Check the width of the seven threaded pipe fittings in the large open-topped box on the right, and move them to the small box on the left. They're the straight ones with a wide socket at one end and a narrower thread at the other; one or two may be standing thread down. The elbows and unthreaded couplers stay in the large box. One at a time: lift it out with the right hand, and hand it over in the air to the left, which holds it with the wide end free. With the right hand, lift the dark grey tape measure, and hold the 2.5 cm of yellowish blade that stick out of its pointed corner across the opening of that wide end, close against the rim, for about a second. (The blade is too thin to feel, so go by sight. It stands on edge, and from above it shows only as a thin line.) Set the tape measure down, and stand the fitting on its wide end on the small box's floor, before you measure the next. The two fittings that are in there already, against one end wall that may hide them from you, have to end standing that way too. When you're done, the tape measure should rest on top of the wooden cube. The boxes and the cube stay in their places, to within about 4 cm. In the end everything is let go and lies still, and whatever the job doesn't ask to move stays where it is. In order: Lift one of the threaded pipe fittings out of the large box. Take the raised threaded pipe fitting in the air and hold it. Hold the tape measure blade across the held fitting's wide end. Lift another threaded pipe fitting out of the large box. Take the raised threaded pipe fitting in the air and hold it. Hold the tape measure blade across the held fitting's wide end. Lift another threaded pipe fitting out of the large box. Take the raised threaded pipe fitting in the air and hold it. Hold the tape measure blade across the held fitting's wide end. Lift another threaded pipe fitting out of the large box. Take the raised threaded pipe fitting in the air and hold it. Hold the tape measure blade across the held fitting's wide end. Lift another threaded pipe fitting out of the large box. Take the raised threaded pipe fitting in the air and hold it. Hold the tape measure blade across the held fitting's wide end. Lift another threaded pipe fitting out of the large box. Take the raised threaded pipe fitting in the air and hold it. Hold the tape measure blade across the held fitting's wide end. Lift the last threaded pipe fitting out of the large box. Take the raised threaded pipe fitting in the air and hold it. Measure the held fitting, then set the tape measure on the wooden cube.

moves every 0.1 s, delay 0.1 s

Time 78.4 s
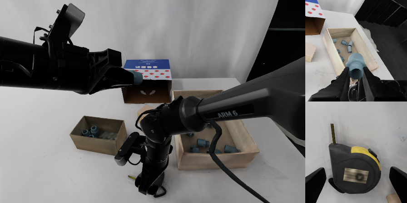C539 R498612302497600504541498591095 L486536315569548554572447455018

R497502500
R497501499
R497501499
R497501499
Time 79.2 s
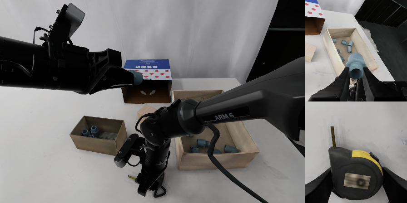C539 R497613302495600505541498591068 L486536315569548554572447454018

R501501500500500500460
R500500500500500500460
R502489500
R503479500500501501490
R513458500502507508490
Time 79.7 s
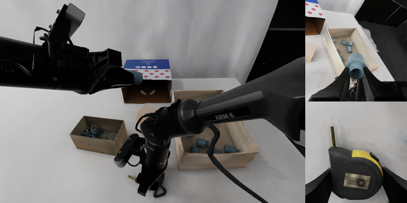C539 R497612302495600505541498591068 L486536315569548554572447454018

R523440500503513515490
R528428503503519522490
R527424505502521527490
R519421510501522530490
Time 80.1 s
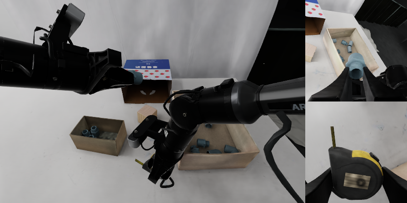C539 R504595303479597510555504584068 L486536315569548554572447454018

R511419515500522532490
R500419520498520532490
R491417524498518532490
R482423522499514528490
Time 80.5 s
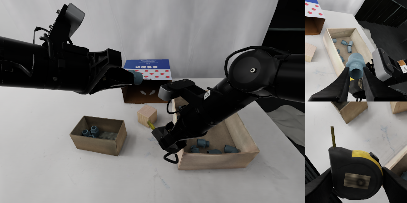C539 R508572308451586518571527566068 L486536315569548554572447454018

R477430517499511525490
R478449505499507516490
R479462495499503510490
R486475493500501505490
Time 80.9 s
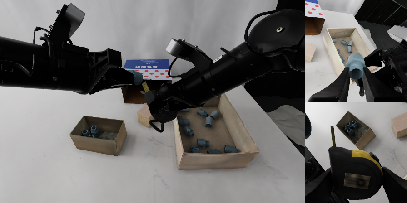C539 R502555314436573523571544555068 L486536315569548554572447454018

R492481495502500503490
R497484498503500502490
R498484500503500502490
R498484500503500502490
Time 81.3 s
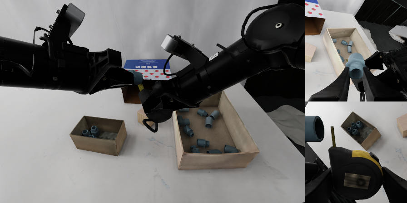C539 R500554312435573522570546554068 L486536315569548554572447454018

R498484500503500502490
R498487500503499502490
R499493499
R500497499
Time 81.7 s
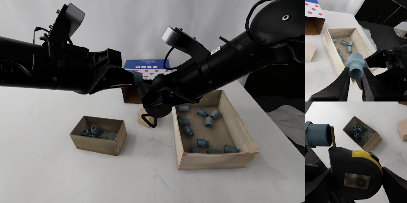C539 R499550312434571524570546555068 L486536315569548554572447454018

R500499499
hold
hold
hold
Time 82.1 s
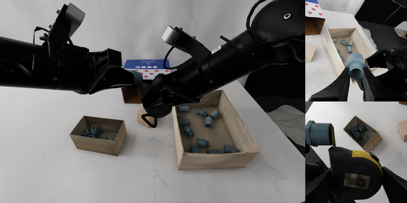C539 R499550312434571524569546556068 L486536315569548554572447454018

hold
hold
hold
hold
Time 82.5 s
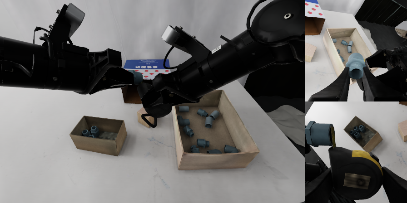C539 R499550312434571524569546556068 L486536315569548554572447454018

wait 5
R508508504500500498490
R515515508500499497490
R521537497502494488490
R522558483502489479490
R518574475503483471490
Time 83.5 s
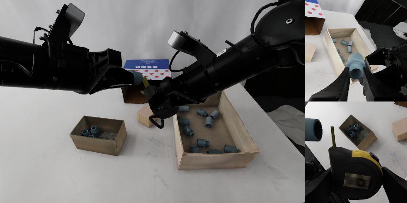C539 R504555313437574524570541559068 L486536315569548554572447454018

R513579475504480468490
R503580481504477467490
R495583486502477467490
R485581492501477468490
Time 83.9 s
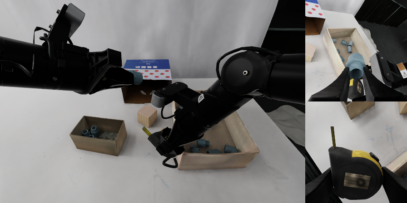C539 R506579304461591513562516577068 L486536315569548554572447454018

R478578496500477470490
R477567501500481477490
R479557504500486483490
R488543504501492490490
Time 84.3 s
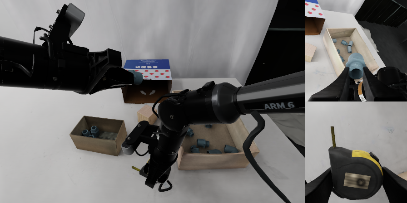C539 R500603301489599504543501590068 L486536315569548554572447454018

R495534503501496495490
R499520502501498498490
R501512501
R503507499501499498523 L494509504495498502490
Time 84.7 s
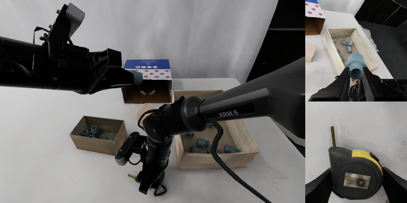C539 R497612302493600504539499592068 L486536315569548554572447454018

R504507499500499498523 L487518508489496504490
R505492499500499498519 L476536515478492509490
R506478499 L469552518469489513490
R516453504501506502460 L464561520463485516490
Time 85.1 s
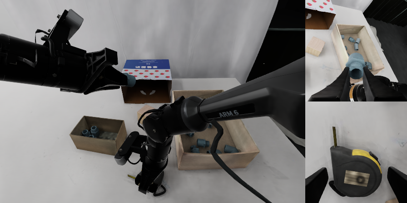C539 R496610303492600505539499592089 L480542319563558553577446467018

R527435508502512506460 L461564520462483517490
R543432513502521510461 L459564521463479518490
R554437515501528512480 L456564521465477520490
R566462517492538511493 L455564522467475522490
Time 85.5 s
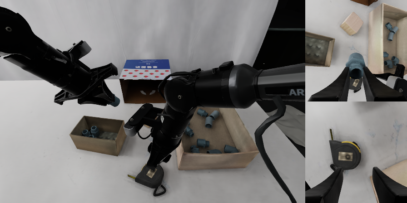C539 R504588308482598512552499586041 L468562328540585535590456505018

R574485517483545509500 L454563521469474523490
R569522516470546505500 L459564519473477522490
R560547515461543503500 L465565516476480520490
R543555509463532502500 L478555510483488514490
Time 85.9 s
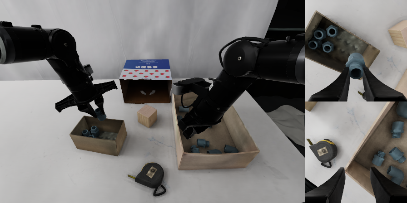C539 R526582317476597506585518549037 L454582336511599512590485540018

R529550504469523502500 L488545504488494509490
R514529499481512502500 L494526499493498504490
R506515496489505501500 L496512498496499502490
R502506494494502500500 L497504498
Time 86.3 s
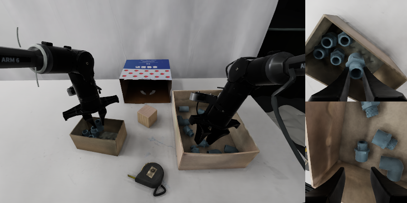C539 R535596320473595485594530518037 L451596338501600501588499547018

R501504494495500500500 L497503498
R501504493495500500500 L498503497
R501504493495500500500 L497503497
R501503494497500499500 L498502498
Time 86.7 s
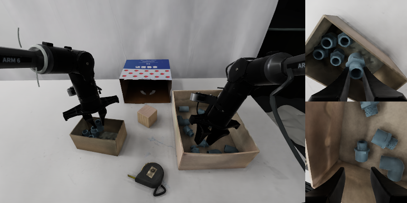C539 R535596320472595483594531517037 L451596339501600500588499547018

R501502496 L498502498
R501502497 L499502497
R500502498 L499500498
R500501498
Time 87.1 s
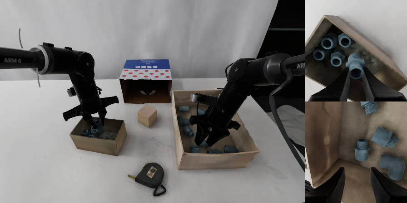C539 R535596319472594482594531516037 L450596339501600500588499548018

R501501498
R501501498
R500501498
hold
hold
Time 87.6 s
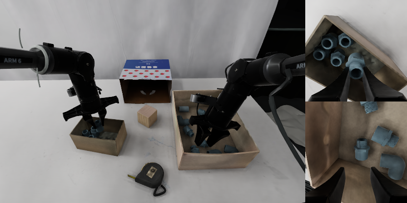C539 R535597319472594482594531516037 L450596339501600500588499548018

hold
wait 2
R499509499498500500500 L499514499
R497518497496500499500 L498528499500499500490
R495530495496500499500 L499535500
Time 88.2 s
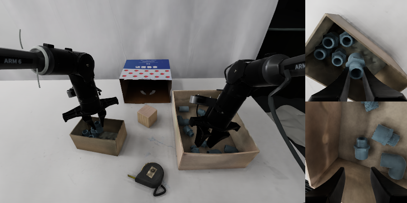C539 R535598318473594480594531516037 L450598337500600499588500548018

R493537497498501499500 L501535503
R493533500 L502522504
R494526502 L502511504
R496515504 L502504503
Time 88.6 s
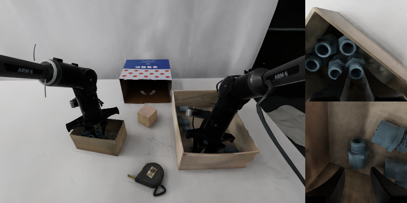C539 R534609315475594475595529514037 L449607337500600498587501549018

R497507504 L502503503
R497503504 L502503502
R497501504 L502502502
R498501504 L501502501
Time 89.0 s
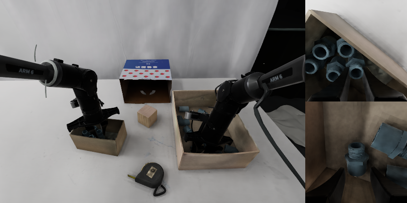C539 R533611315475594476595529514037 L449608338500600499587500549018

R498501504
R499501503501500500463 L501501500500500500514
R499501502501500500463 L501500499500500500508
R499500502500500500478 L501500499500500500505
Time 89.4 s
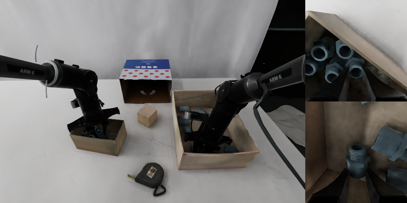C539 R533611316474594476594529514023 L449608338500600500587500549024

R500500501500500500478
R500500501500500500478
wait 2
R501488503502500501490 L500487500501500500500
R503476504503499501490 L500474500503500499500
R500452506512490502490 L501448499506501498508
R498433506521480502490 L501426499509502497508
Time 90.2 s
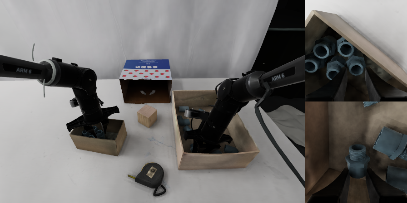C539 R533608317473594479594530516023 L449605338501600501587499549028

R490434502530466500490 L512429492520513495505
R483442497535457498490 L522443484530523495500
R477452493537451496490 L534465480536533495500
R475458492538450495490 L541478481538537494500
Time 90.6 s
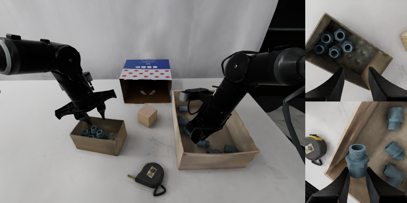C539 R528588318475597501579520558023 L454585334508597523593484534034

R473465491538448493490 L548481481538539492500
R472468490537448492490 L552478479538540490500
R470473488536447491490 L557472474537540488500
R469476486535446490490 L560468468537540486500
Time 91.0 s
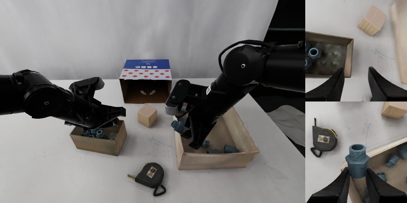C539 R518577314472593525531484594023 L469581326533580550595472484034

R473483488529455491490 L561463460535540484500
R478488490524464492490 L561459453533539482500
R488493495515480495490 L550462456527533484500
R496495499508491498490 L539466461521526486500
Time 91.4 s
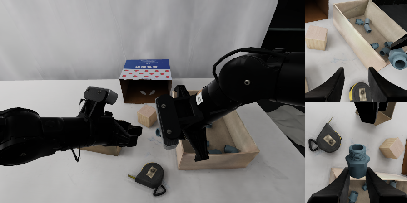C539 R509573311464587535481456588023 L489572313567553552572472436034

R501496501504497500490 L522476476513516491500
R502496501 L511484489507508495500
R502497501 L504490496504503497500
R502497501 L502492498502501498500
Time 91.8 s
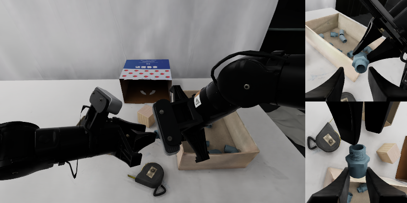C539 R508572310464586536475454585023 L496566306579540545557476421034

R502497501 L502492499502501498500
R501498501 L501492499
L501494500
L501495500
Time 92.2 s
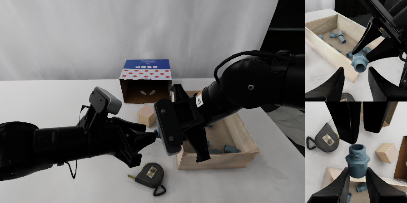C539 R508571310463585537476452584023 L496565306580539545556477421034

L501497500
L501498500
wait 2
L507502501
L513505502
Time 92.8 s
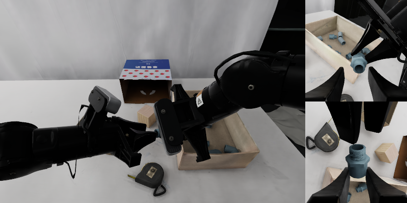C539 R508571311463585538476452584023 L497565306581538545556477420034

L517508505
L517510508
L512508507
L506506505
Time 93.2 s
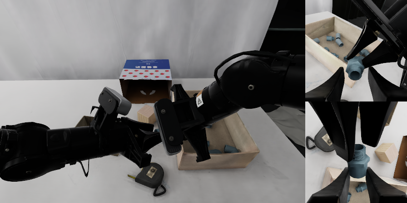C539 R508571311463585538476452584023 L501566307581538545555478420034

L503504503
L502504502
L502504502
L501504502
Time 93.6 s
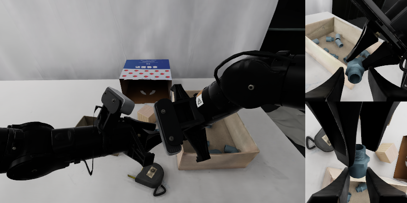C539 R508571311463585538476452584023 L502566307581537545555478420034

L501503501498500500466
L501502501499500500466
L500501501499500500481
L500500500499500500483
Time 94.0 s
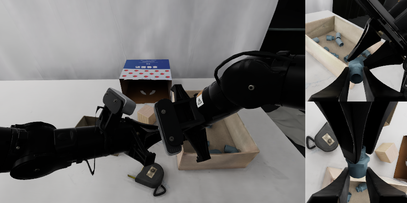C539 R509572311463585538476452584023 L502567307581538545555477420018

L500500500499500500483
L500500500499500500483
R500500500500500500522
R500499500500500500522
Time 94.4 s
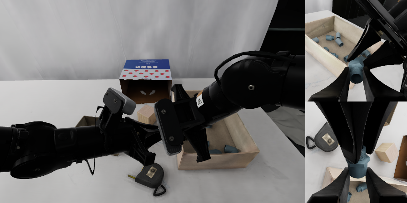C539 R509572311463585538476452584025 L502567308581538545555477420018

R500500500500500500517
hold
L499502500
L499502500
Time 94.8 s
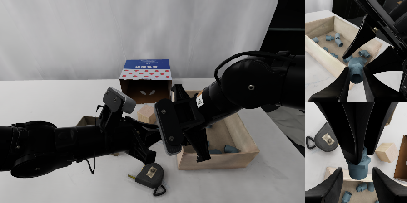C539 R509572311463585538476452584043 L503567308581538545555475420018

L499502500
L492498496
L484493492
L471481496499495499490
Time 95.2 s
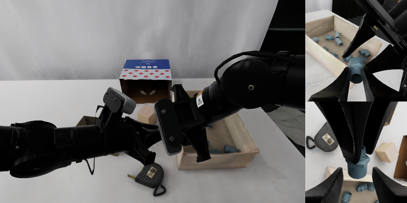C539 R509572311463585538476452584043 L502567307581538544555476420018

L461471503497489499490
L462461520491482497490
L468456532486477496490
R501507492495505500500 L477450529483479494490
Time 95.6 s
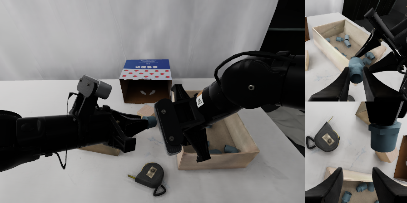C539 R509572311463585538476452584043 L492557310575540553565472429018

R501507492495505500500 L485462515486487494490
R502513485491509499500 L489460505482491492490
R501530473481520497540 L493464499484495493490
R500545462472531494540 L495465494486497493490
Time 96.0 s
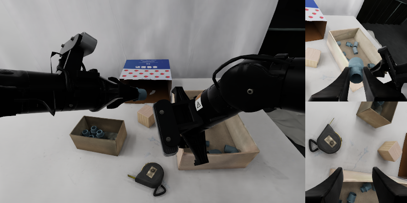C539 R508573308465586536483456588051 L487543316568546558573456448018

R488557471466541491538 L497478493492500495490
R478561485465545488519 L498489495496500497490
R474550499473539488507 L498494497
R474537506481531490500 L498495498
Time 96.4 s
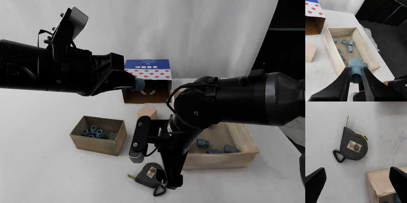C539 R503590301485598515520488597095 L486538315569548554572449454018

R484521503489518494500 L498494498
R493510499493509496500 L499494498
R499503496496504498500 L499495499
R500502495497502498500 L499496499
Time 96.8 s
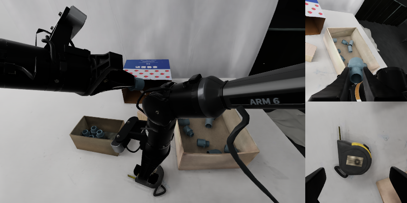C539 R497597303493599508539496592096 L486537315569548554572448454018

R500502495497502498500 L500498500
R500502495497501498500
R501501497
R501501498
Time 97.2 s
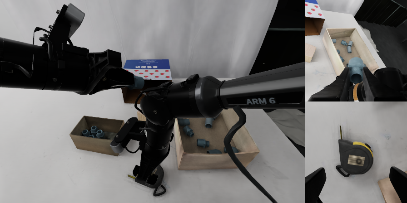C539 R497597302494600506540497592096 L486536315569547554572448454018

hold
hold
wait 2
R499509501
R498519502500499500500
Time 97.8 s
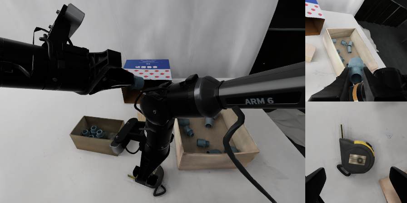C539 R498598302495600505540498592096 L486536315569547554572448454018

R497531503
R497540503
R498537502
R498530501
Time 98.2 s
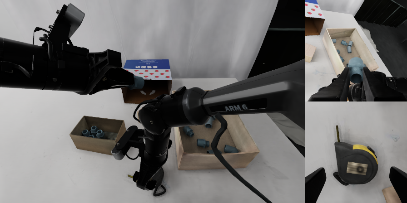C539 R497607302496600504541498591096 L486536315569547554572448454018

R499518500
R499509500
R500504500
R501503499
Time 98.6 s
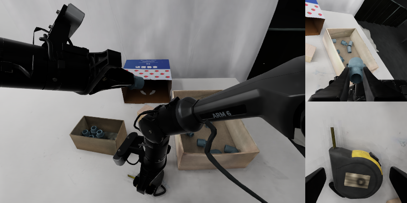C539 R496612303496600504541498591096 L486536315569547554572448454018

R501503499
R501503500
R501502500501498501460
R501501500501499501460
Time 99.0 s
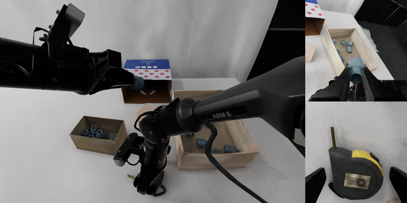C539 R497613303495600504540498592089 L486536315569547554572448454018

R501500500500499500460
R500499499500500500460
R500499499500500500460
R500499499500500500460
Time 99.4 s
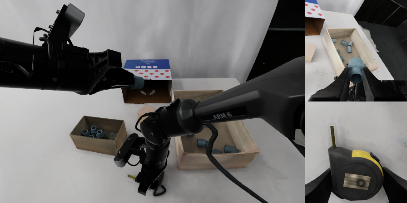C539 R497613303495600505539498592068 L486536315569547554572448454018

R501489499
R502479499500501501490
R512459497501508508490
R521443496503514515490
R526432499503521523490
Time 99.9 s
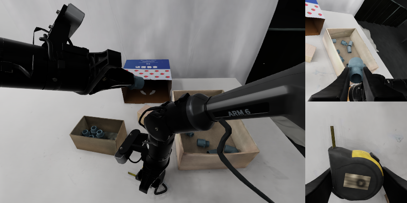C539 R499606302490599506542499591068 L486536315569547554572448454018

R527428502502525527490
R520424508500526530490
R513422514499526532490
R503422521498523533490
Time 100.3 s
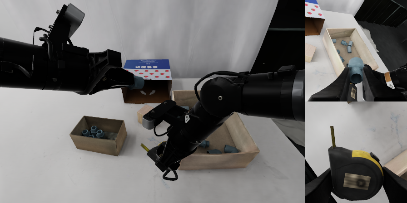C539 R507583302464592514565514575068 L486536315569547554572448454018

R495423526497521533490
R486429524498516529490
R481435520498513524490
R480452508499507516490
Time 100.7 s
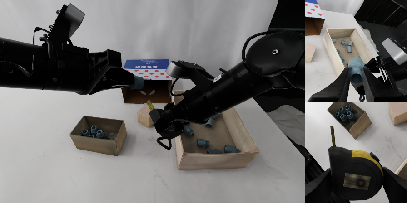C539 R505563310441578521572539557068 L486536315569547554572448454018

R482465498499504509490
R488478496500502505490
R493484498501501503490
R497486502503501502490
